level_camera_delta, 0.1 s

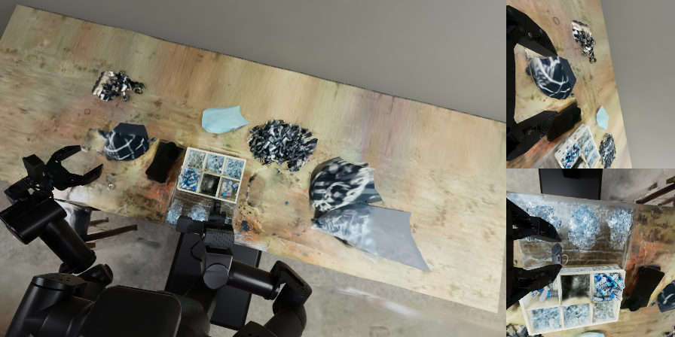R -155 1054 16, -18 92 36, 23 -32 92, 48. L -566 927 207, 49 58 65, 79 2 -61, 103. Camera 1086, 0 99 17, 100 0 0

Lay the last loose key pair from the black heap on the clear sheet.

R500508498500501501513
